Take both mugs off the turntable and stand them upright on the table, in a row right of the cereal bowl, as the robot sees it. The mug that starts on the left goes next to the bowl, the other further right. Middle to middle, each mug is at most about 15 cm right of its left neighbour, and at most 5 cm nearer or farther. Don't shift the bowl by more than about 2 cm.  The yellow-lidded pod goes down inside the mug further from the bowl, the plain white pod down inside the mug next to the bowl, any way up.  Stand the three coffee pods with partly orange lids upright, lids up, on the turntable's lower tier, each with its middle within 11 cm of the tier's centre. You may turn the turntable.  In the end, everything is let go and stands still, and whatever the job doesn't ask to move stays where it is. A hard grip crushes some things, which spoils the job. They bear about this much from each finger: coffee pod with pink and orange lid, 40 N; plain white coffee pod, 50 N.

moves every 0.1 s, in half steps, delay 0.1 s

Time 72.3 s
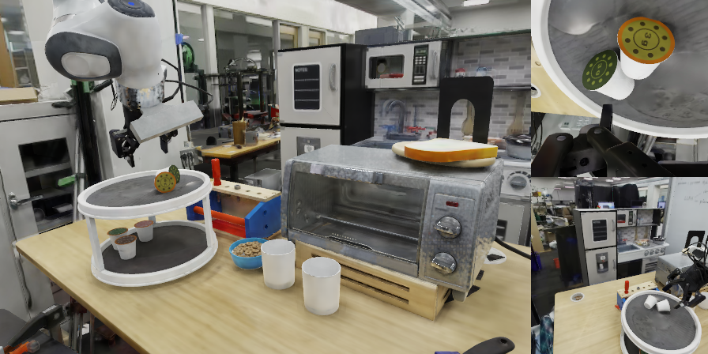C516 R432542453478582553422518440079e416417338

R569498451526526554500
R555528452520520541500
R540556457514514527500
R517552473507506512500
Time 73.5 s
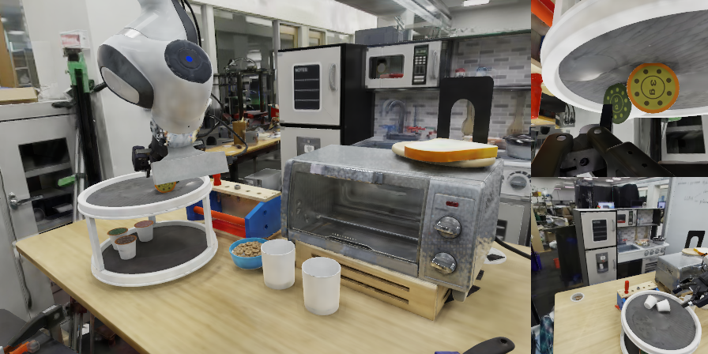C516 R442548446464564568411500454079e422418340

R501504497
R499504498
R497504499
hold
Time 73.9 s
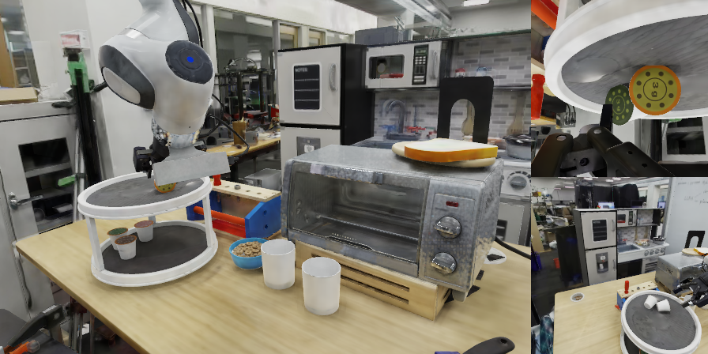C516 R442548445465564568411500454079e423418340

hold
hold
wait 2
R494512513500496500500
R487526524500492500500
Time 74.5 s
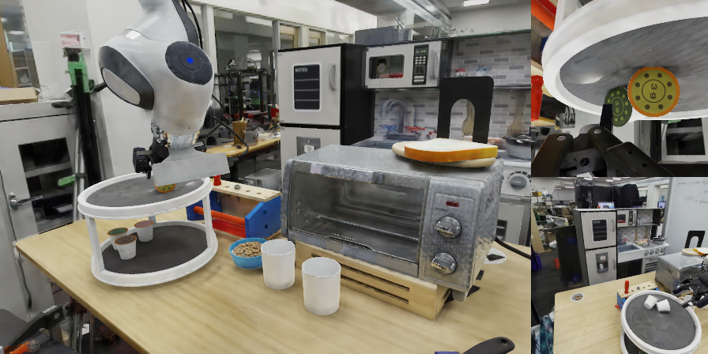C516 R442549445464564568412500453079e423418342

R481536535500492500500
R481544542500492500500
R482546544
R482544544
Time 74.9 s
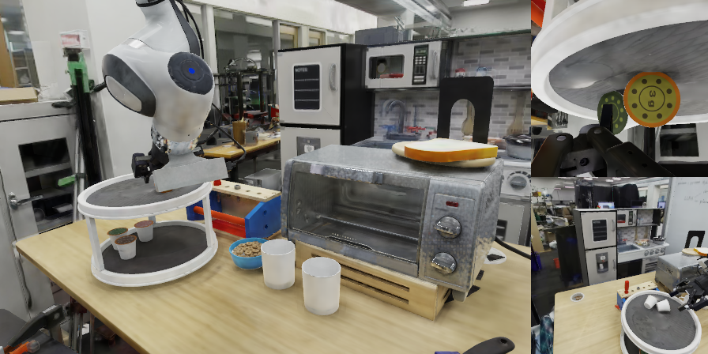C516 R439553449462564567413500451079e423420346

R489530535
R493518523
R496508516
R497500511
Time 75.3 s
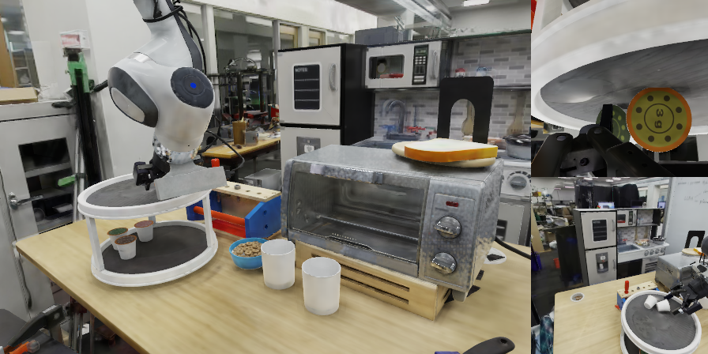C516 R438558452461564566414500450079e424422352

R495498508
R495498508
R496500505
hold
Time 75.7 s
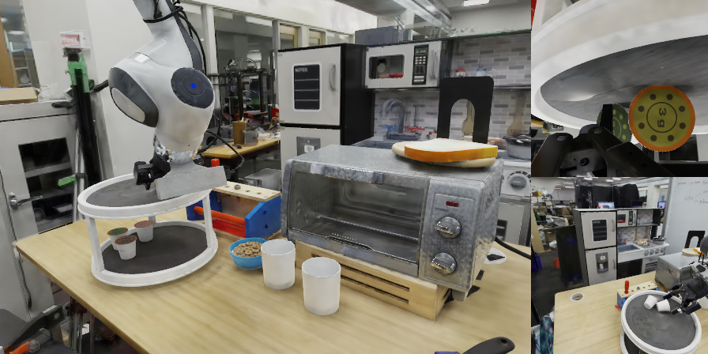C516 R437557453461564566414500449079e424423352

hold
R504502500
R504502500
hold
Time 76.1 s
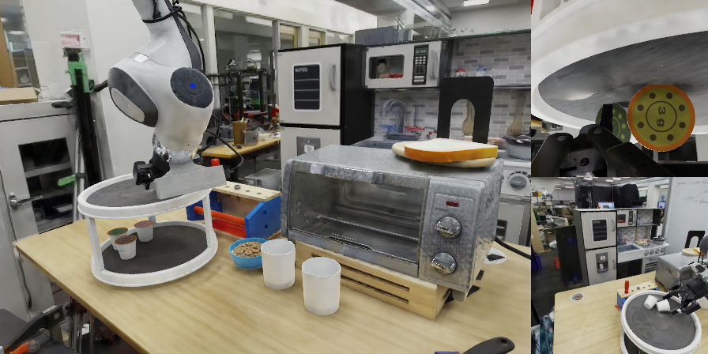C516 R437557454461564566414500449079e424423352

hold
hold
hold
R499498498498502501460
R499498498498502501460
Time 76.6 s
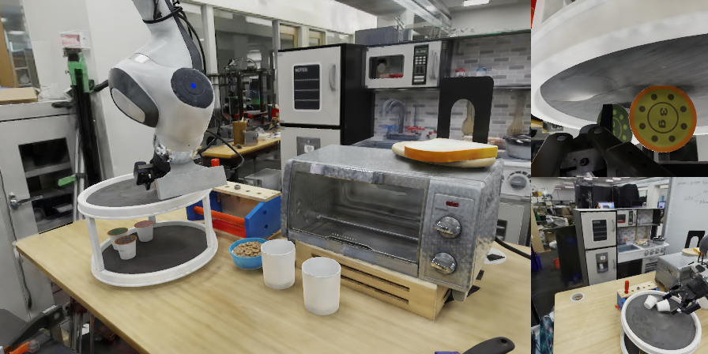C516 R438557454461564566414500449077e424423353

R499498498498502501460
R499498498498502501465
R499498498498502501475
R499498498499500498482
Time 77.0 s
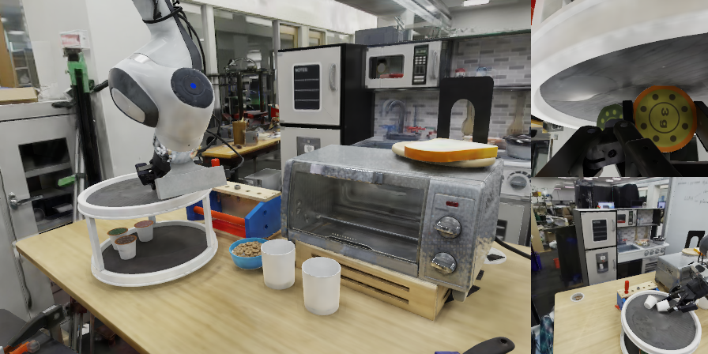C516 R437557454461564566414500450050e424423353

R499498498499500498482
R503470493499500498482
R507442489
R524418474494492487490
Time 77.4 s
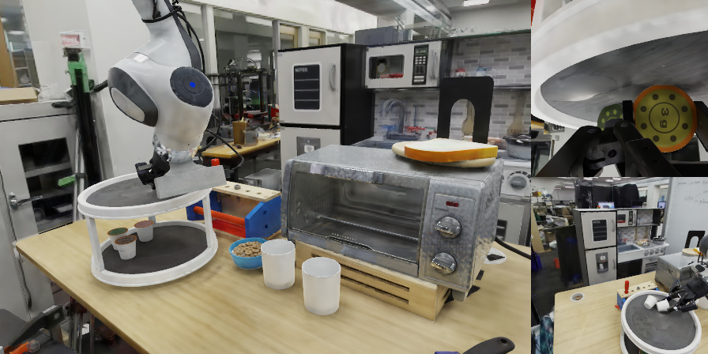C516 R438557454462564566413500450050e424422351

R539402456491484477490
R553420437485476467490
R559442424482472459490
R563472419477470455490
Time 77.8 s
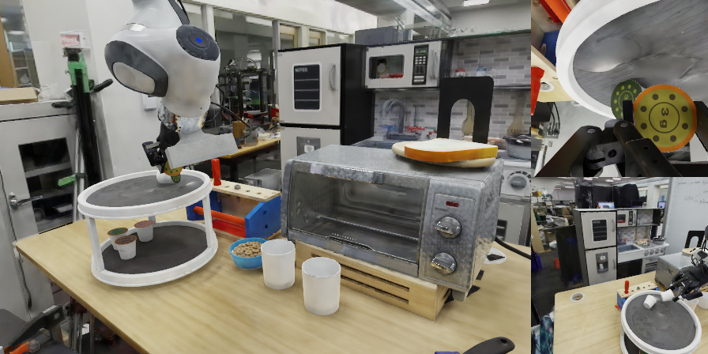C516 R445546451465573559418507443050e422419343

R565494418476468453490
R566504420475466452490
R569508421475466452490
R570508422475466455490
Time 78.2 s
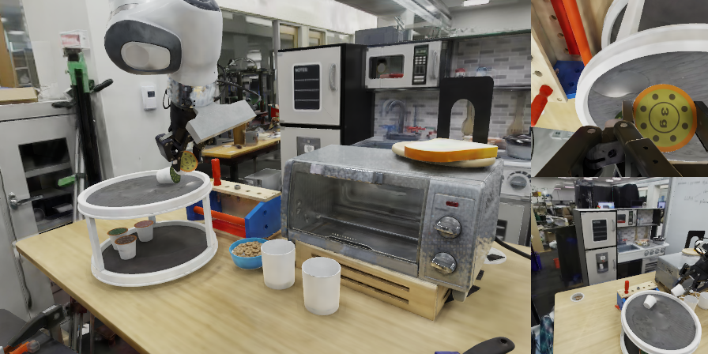C516 R456544442477586545431519430050e421416336

R568506423476468456490
R566506425476470456490
R565504426478470457490
R561504428480470459490
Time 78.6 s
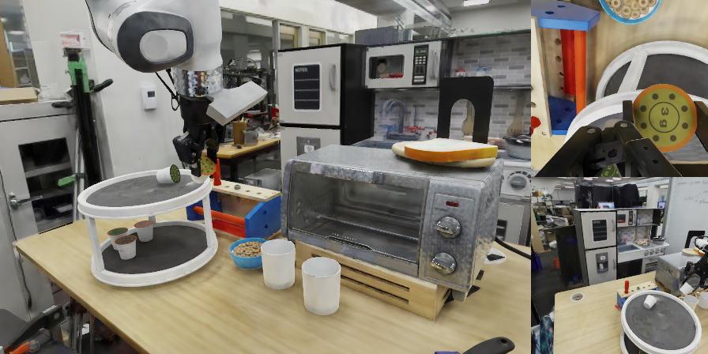C516 R467545433493595531449524417050e422416333

R560504429478472460490
R558504430479474461490
R557504432479474461490
R554504435480474463490
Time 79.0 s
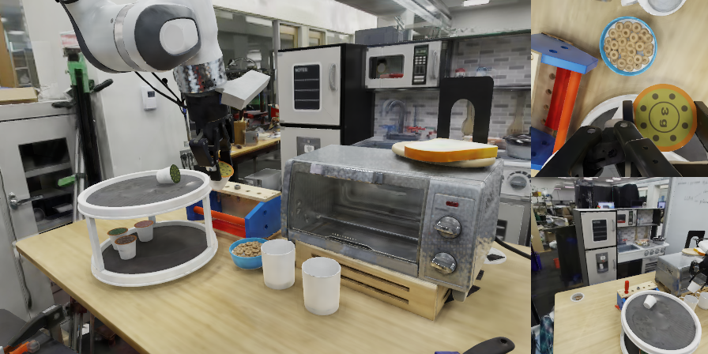C516 R477546426511597521467524409050e422415331

R551504438481476465490
R550506439481476465490
R550506439482478466490
R550510439482478466490
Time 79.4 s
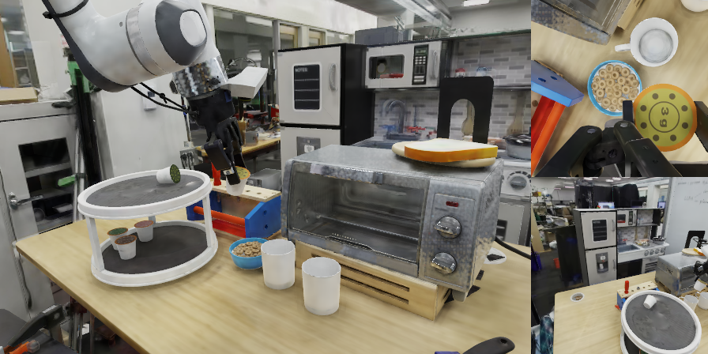C516 R487547418529595514485519403050e423415330

R551514441483480468490
R551518441484480470490
R552524443485482472490
R555534443484482474490
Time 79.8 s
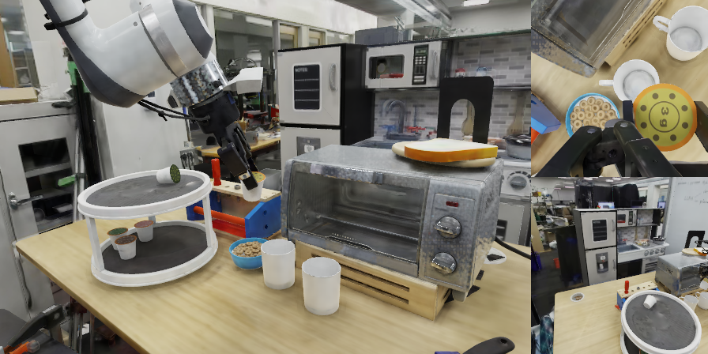C516 R494547413542590511497514401050e424415329

R558542446484482474490
R559552448485484476490
R566558451486486478490
R570570453489488481490
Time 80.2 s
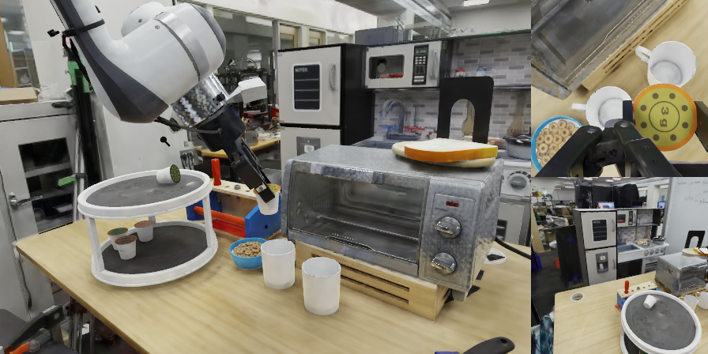C516 R500552405553584510508506401050e427416332

R572582454491490485490
R568590458492494491490
R564594463494496494490
R548570478
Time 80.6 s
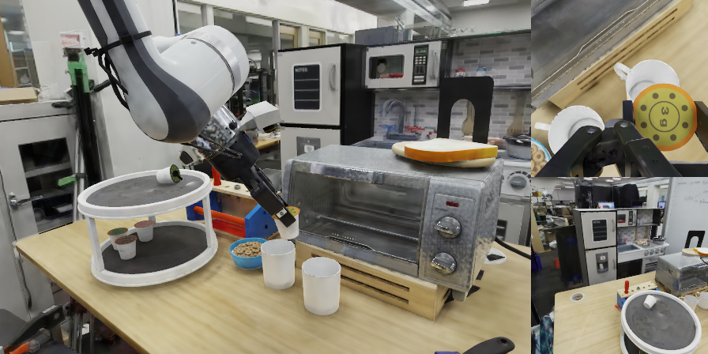C516 R508562398559580509513502401050e434420338

R532546487
R523522495
R517508497
R515502493
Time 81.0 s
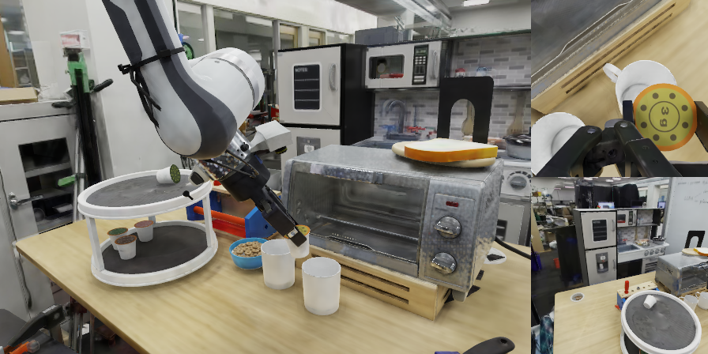C516 R512568397559580508513500401050e439423344

R512502493
R511504491
R508504493
R503504498
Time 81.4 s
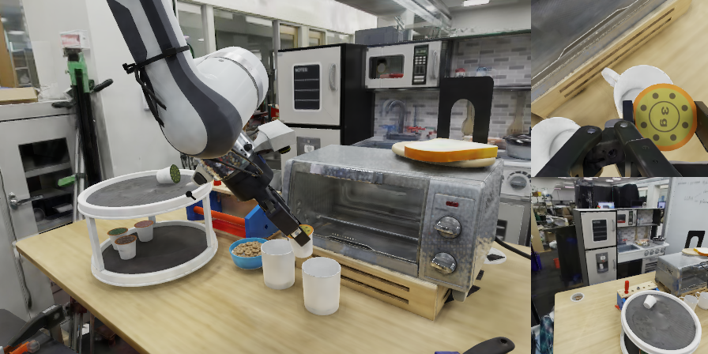C516 R514568396560580508514500401050e440423344

R499504503
R498502504
hold
hold
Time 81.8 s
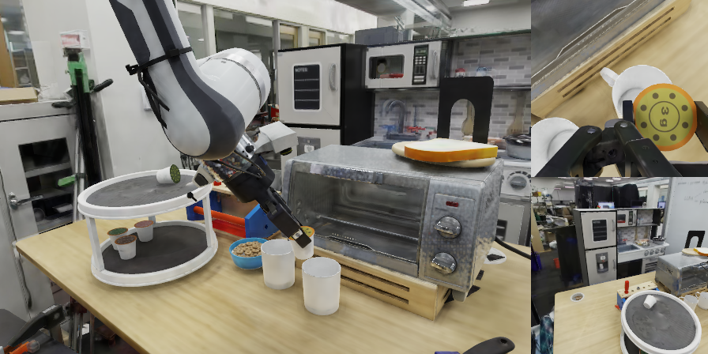C516 R513569396559580508514500401050e440424344

hold
hold
R521500504
R540502511
R554508516
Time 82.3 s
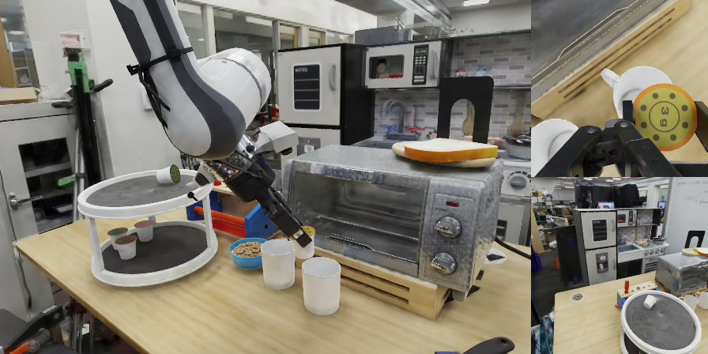C516 R515569397560580509513500401050e441424345

R560516517
R543528513
R527538507
R512542504
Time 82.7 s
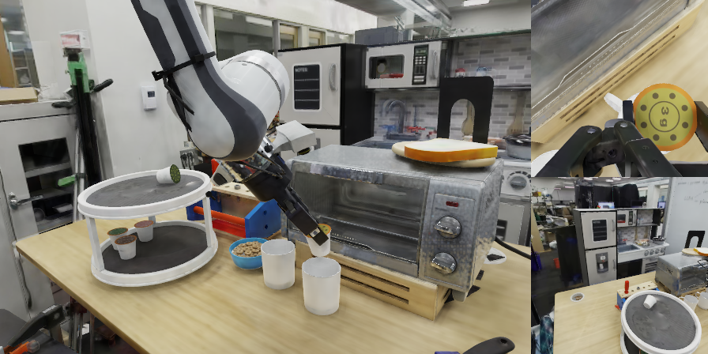C516 R522570399560579509512501401050e444427347

R505542504
R501540506
R501538506
R502538503
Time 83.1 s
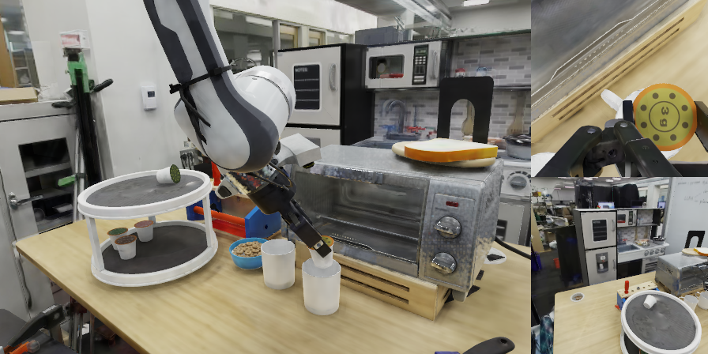C516 R522576399560580508514500401050e448430351

R504538502
R505538501
R507536503
R508526502
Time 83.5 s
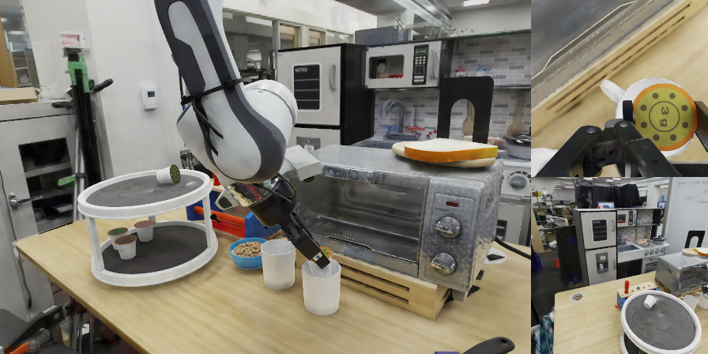C516 R522582399558581509514501401050e451433353

R508514502
R508504502
R508498502
R508496502
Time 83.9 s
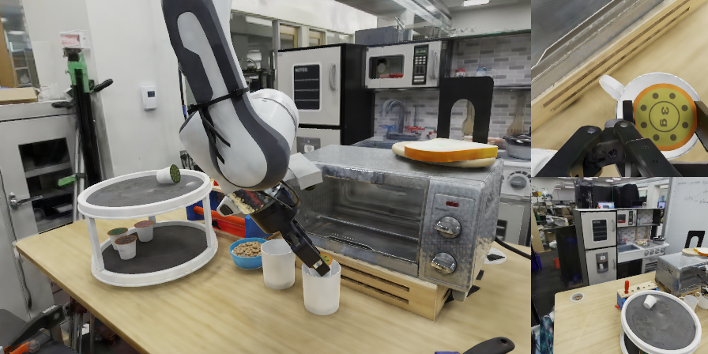C516 R522585399558581509514501401050e452435355

R507496500
R504498500
hold
hold
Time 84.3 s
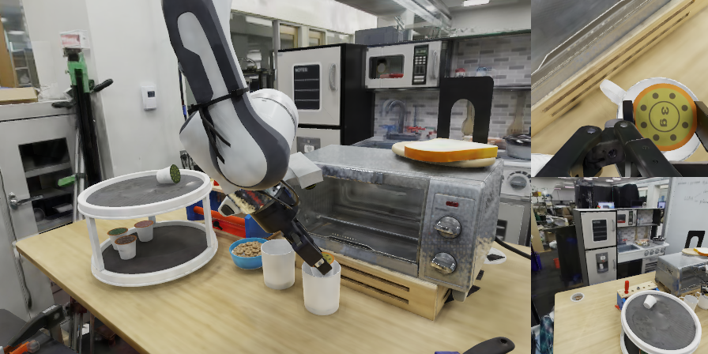C516 R523584399559580509514500401050e452435355

R499500498500500500514
R499500498500500500513
R499500498500500500513
R499500498500500500506
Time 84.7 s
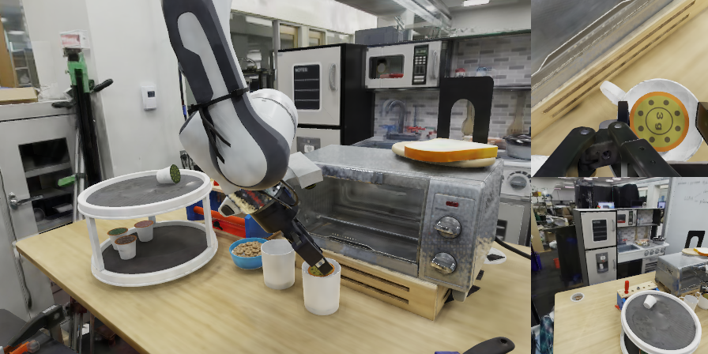C516 R523584399560580509514500401063e452435355

hold
hold
R492470495500500500515
R488442491500500500515
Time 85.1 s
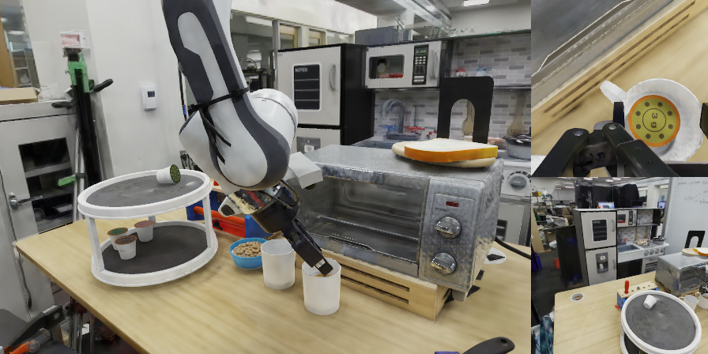C516 R523584399560580509514500401064e452435354

R477402488499500503513
R466368486499500505500
R453366496499500510500
R444378504501500513500
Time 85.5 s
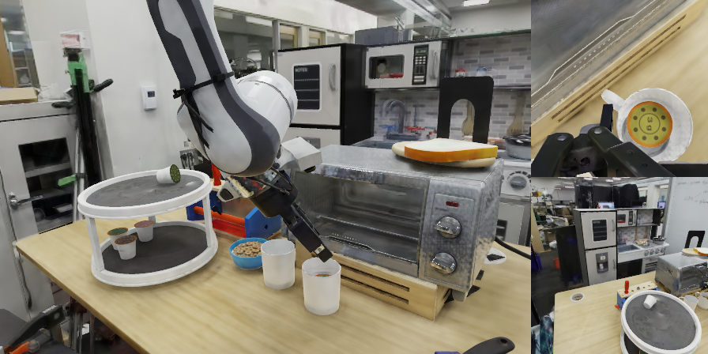C516 R522572399559581507512500401078e447429349

R439406511501500518500
R439430516501500521500
R441448519500500523500
R445458524501498525500
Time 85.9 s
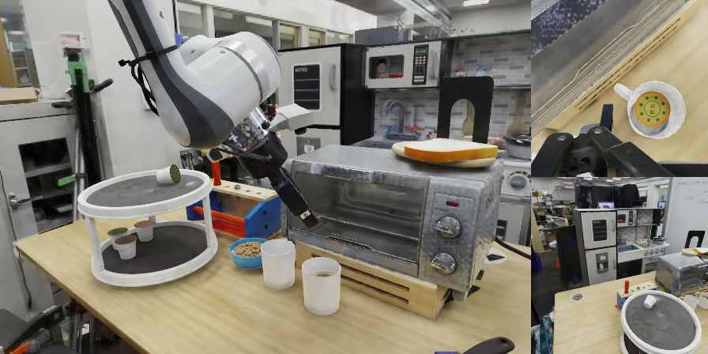C516 R517562401553584506509501400078e439422342

R446466530503498524500
R448468534503498524500
R450472537503498524500
R452474536503498524500
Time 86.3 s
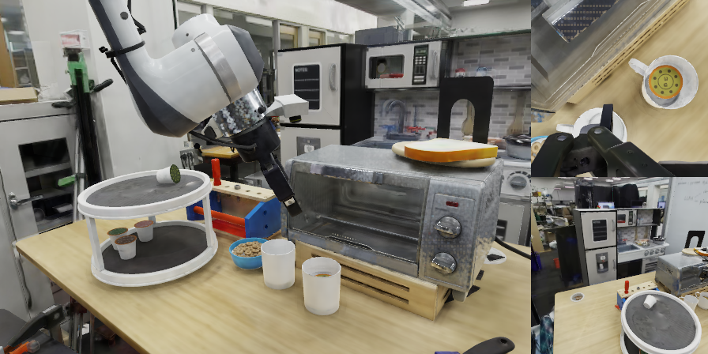C516 R510558407543590506507503400078e435420339

R450474537502500527500
R449472540502502529500
R446470547503502531500
R449468554502502534500
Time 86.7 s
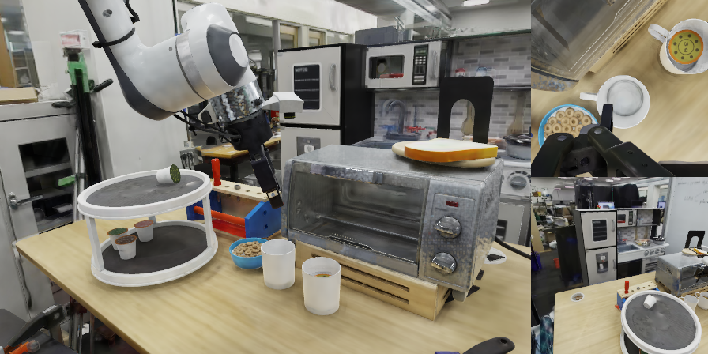C516 R502557413529596506503505400078e433420339

R442466566503502540500
R438466575505504544500
R423466596507506554500
R410470613508506563500
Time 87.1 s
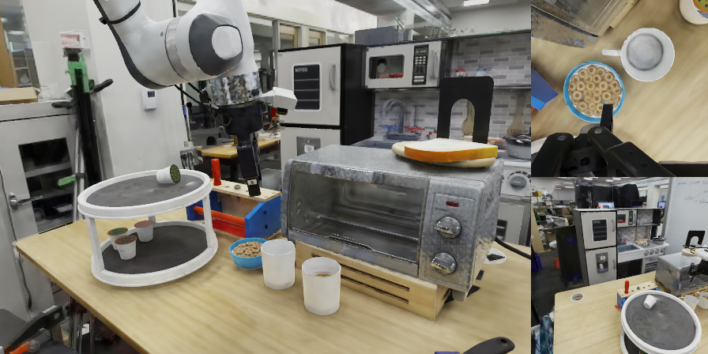C516 R492553421509599506497506400078e431420341

R397476631509508572500
R391482644510510578500
R389490652512510582500
R388494655513512583500
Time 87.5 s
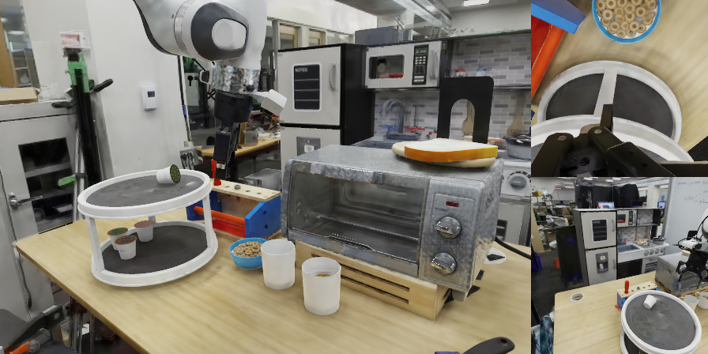C516 R471549439470595508486504401078e436424348

R391498653512512582500
R395500650514512581500
R412500633514510569500
R428500616512510558500
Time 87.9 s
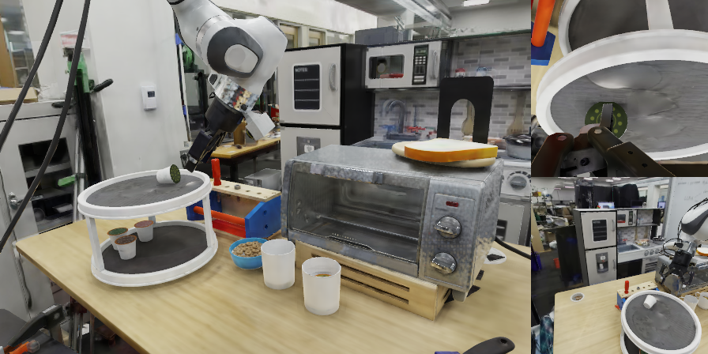C516 R454549455440579513478500402078e444432357

R460498580511506538500
R484492554509504523500
R500486535508502514500
R504482526508502509500
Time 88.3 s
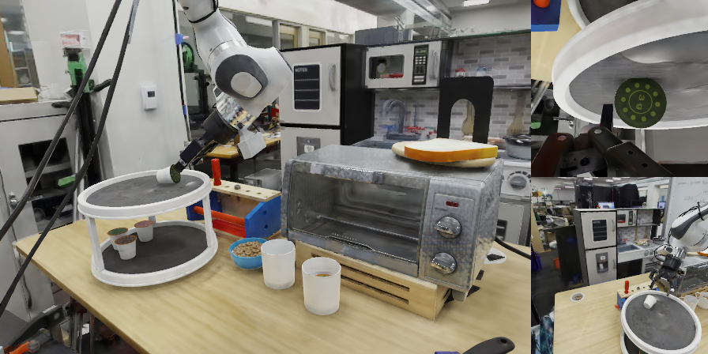C516 R447551464428567516476497403078e451440363

R504482521509502506500
R503484520508502505500
R500490516507500503500
R501496509
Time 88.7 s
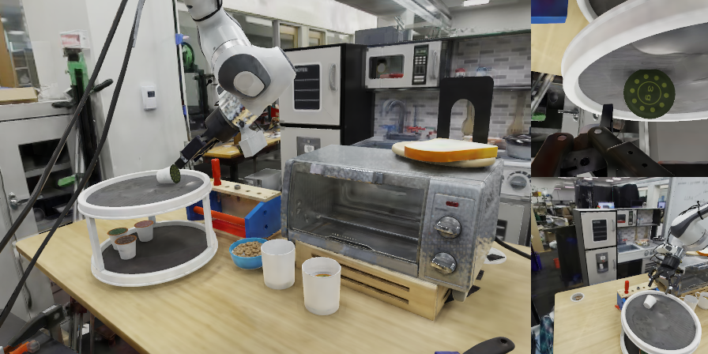C516 R447549467426565519474498403078e451441364

R500502504
R500504500
hold
hold
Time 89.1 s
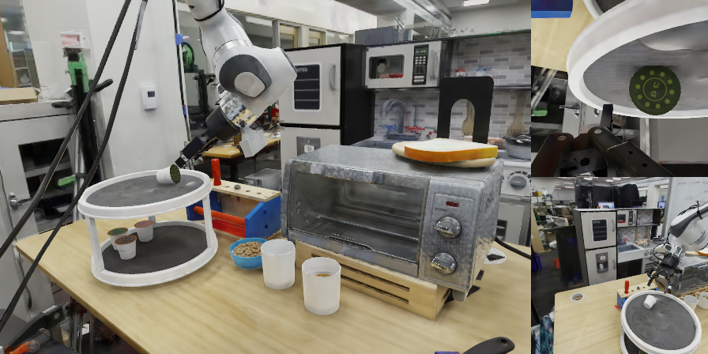C516 R447549468426564519475500403078e452441364

hold
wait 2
R483520503
R463538508500498500500
R448552511
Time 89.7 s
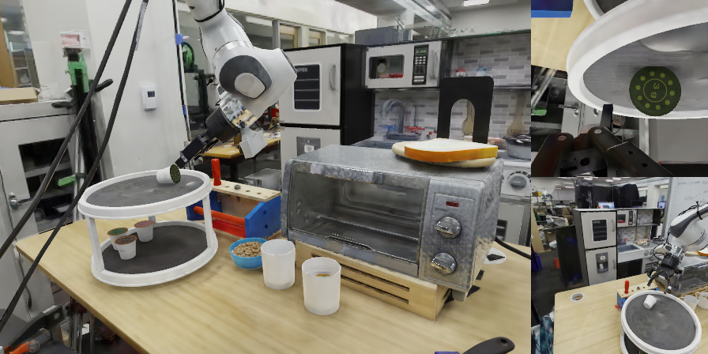C516 R447549468425564519475500403078e452442364

R440560513
R455548511
R474532507
R490516503
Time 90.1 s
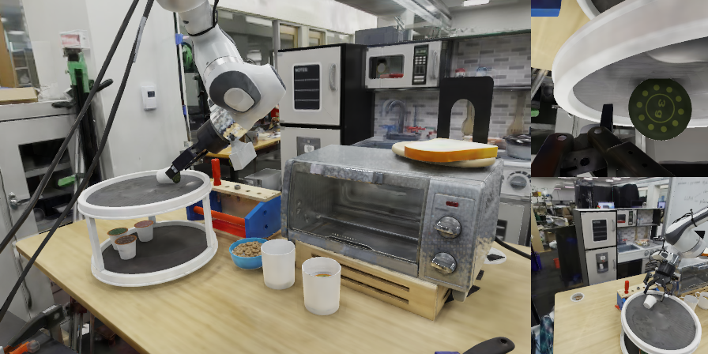C516 R439556469424562517477499403078e451444367

R498508501501504495500
R498506501501502495500
R498506501
R496504498
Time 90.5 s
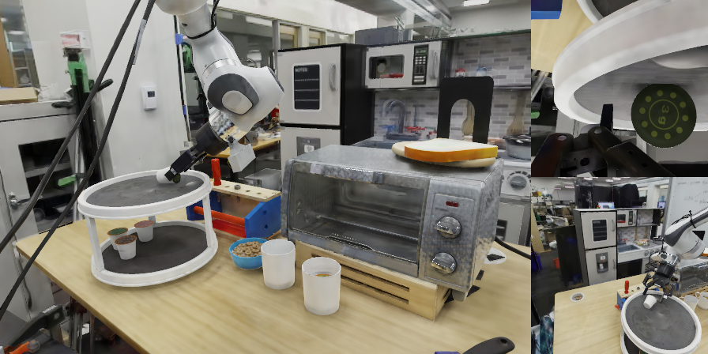C516 R439557470424563518477500403078e451445368

R495502496
R497500495
R499498494
R500496496
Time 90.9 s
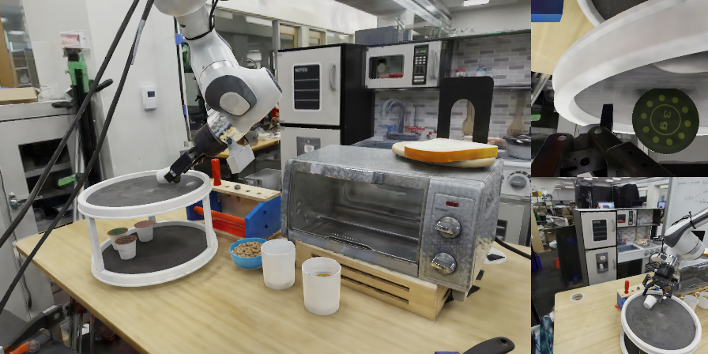C516 R439558470425564519476500403078e451445368

R501496497
R501496497
hold
hold
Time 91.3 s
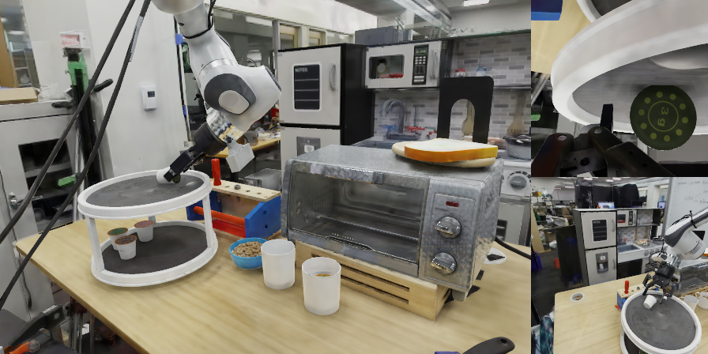C516 R439557470425564519476501403078e451444367

hold
hold
hold
R503502501498500501460
R503502501498500501460
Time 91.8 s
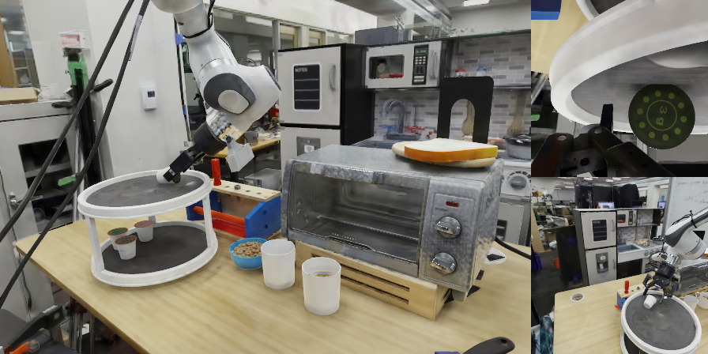C516 R439557469425564518476500403076e451444367

R503502501498500501460
R501500502498500501466
R501500502498500501475
R498500501498500501482
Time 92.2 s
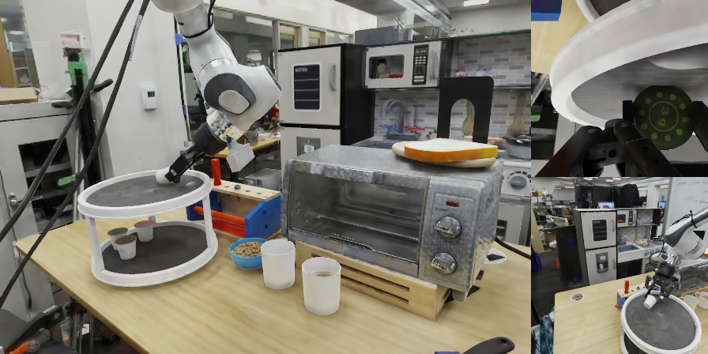C516 R439557469426564518476500403050e451444367

R498500501498500501482
R503472501500500500482
R506446499
R522408486497498488490
R537376473496496479490
R558382446495492456490
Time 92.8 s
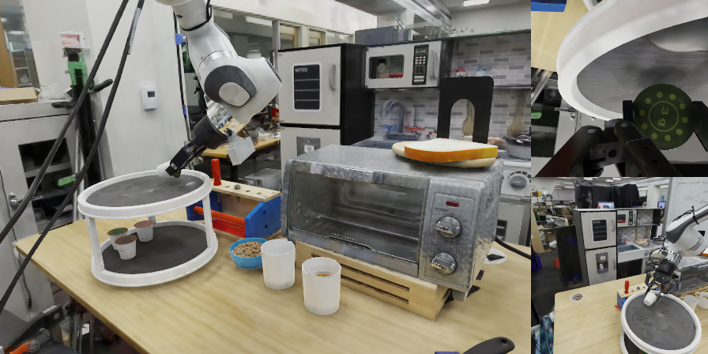C516 R441551470427566519477502403049e449441365

R570400422494488440490
R571440405491486428490
R570472399493486423490
R569496402494486421490
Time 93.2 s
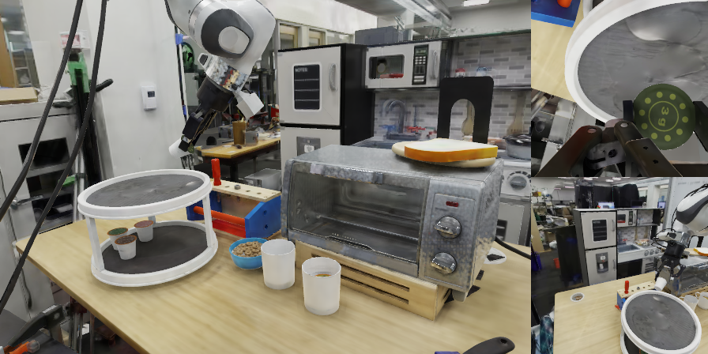C516 R453537462448584512485505401049e440429356

R569508402496486420490
R570512404497486422490
R568510405497486422490
R563508410499488428490
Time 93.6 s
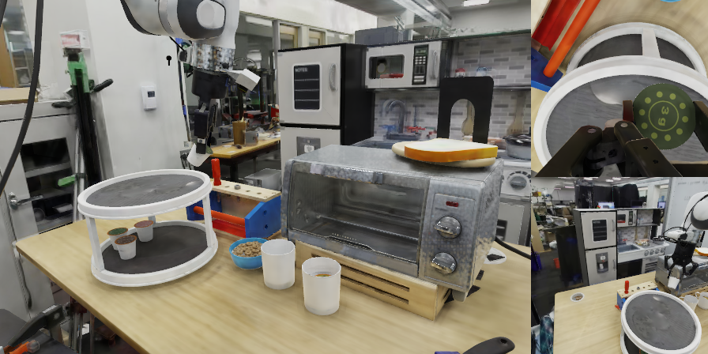C516 R465539449485599506496506400049e430422347

R557506416500488434490
R550510425502490442490
R547514431503490447490
R543520439502490454490
